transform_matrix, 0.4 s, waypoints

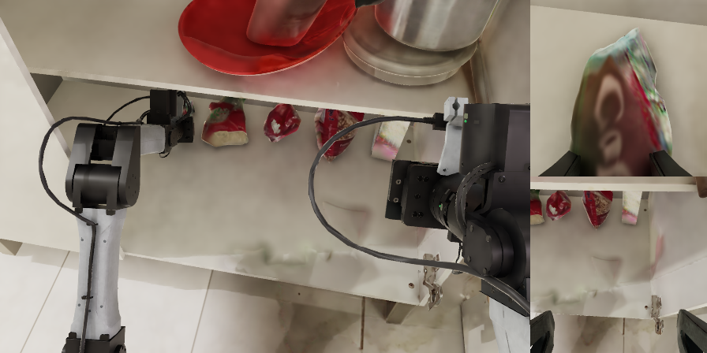R 239 -201 600, 72 5 -70, 6 -100 0, 81. L 621 308 200, 74 13 -66, 17 -98 0, 33. Camera -93 -54 1031, 58 11 -81, 18 -98 0
right matrix: 0.696 0.065 0.715 0.239 0.046 -0.998 0.046 -0.201 0.717 0.001 -0.697 0.600; gripper: 0.081
left matrix: 0.649 0.174 0.741 0.621 0.114 -0.985 0.132 0.308 0.752 -0.001 -0.659 0.200; gripper: 0.033

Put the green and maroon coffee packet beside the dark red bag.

right gripper: 0.082
left matrix: 0.637 0.174 0.751 0.631 0.115 -0.985 0.131 0.306 0.763 0.003 -0.647 0.198; gripper: 0.000
